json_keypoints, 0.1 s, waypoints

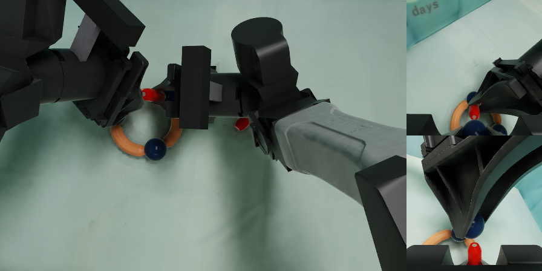R 310 70 49, 6 94 -33, 95 5 29, 15. L 289 107 98, 43 -53 -73, -69 -72 12, 30. Camera 85 -15 649, 28 3 -96, 9 -100 0
{"right": {"points": [303.5, -43.5, 89.1, 293.8, 68.8, 44.4, 326.7, 70.4, 54.5]}, "left": {"points": [237.5, 170.3, 185.7, 271.4, 88.7, 100.7, 306.0, 124.9, 94.6]}}

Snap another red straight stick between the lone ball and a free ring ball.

{"right": {"points": [303.1, -42.2, 88.5, 296.6, 70.5, 46.8, 315.8, 71.9, 52.2]}, "left": {"points": [235.4, 168.0, 185.8, 279.5, 95.7, 100.1, 293.3, 109.9, 97.6]}}
